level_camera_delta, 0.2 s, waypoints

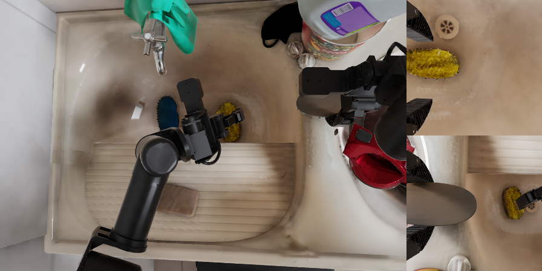R 155 827 150, -20 98 0, 1 0 100, 57. L -106 985 149, 14 93 33, 95 -22 21, 83. Camera 857, -16 98 10, 99 16 0

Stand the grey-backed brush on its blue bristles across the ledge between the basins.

R500506500500500500476 L496514504493501504501
